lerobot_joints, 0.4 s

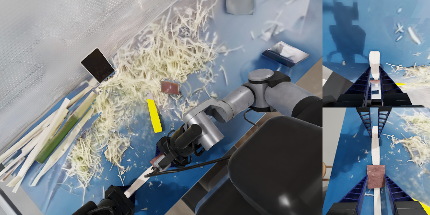R joints -40 -21 56 -121 -43 78 -98, 211 126 22, 1 62 -79, 100 0 1, 51. L joints 3 97 -24 -123 103 45 -17, 211 281 12, 0 -38 -93, 100 -1 0, 26. Camera 231 95 979, 13 -11 -98, -69 -72 -1
{"right_j1.pos": -40.0, "right_j2.pos": -21.2, "right_j3.pos": 56.5, "right_j4.pos": -120.8, "right_j5.pos": -42.6, "right_j6.pos": 77.6, "right_j7.pos": -97.6, "right_grip.pos": 49, "left_j1.pos": 3.3, "left_j2.pos": 96.7, "left_j3.pos": -24.1, "left_j4.pos": -122.7, "left_j5.pos": 103.1, "left_j6.pos": 44.9, "left_j7.pos": -17.0, "left_grip.pos": 25}

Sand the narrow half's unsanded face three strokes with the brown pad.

{"right_j1.pos": -40.5, "right_j2.pos": -18.9, "right_j3.pos": 57.9, "right_j4.pos": -117.2, "right_j5.pos": -41.3, "right_j6.pos": 76.2, "right_j7.pos": -98.1, "right_grip.pos": 9, "left_j1.pos": 3.3, "left_j2.pos": 96.7, "left_j3.pos": -24.1, "left_j4.pos": -122.7, "left_j5.pos": 103.1, "left_j6.pos": 44.9, "left_j7.pos": -17.0, "left_grip.pos": 0}
